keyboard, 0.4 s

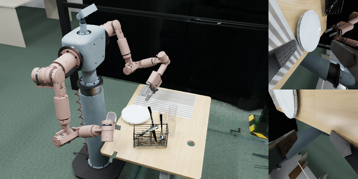R -143 1063 1124, -2 74 68, -18 66 -73, 82. L 81 1024 1405, -51 51 -69, -31 -86 -40, 82. Camera 1123, 0 56 83, 100 0 0

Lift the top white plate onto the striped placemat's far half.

R> d18 r1 w25 i5 e3 l1
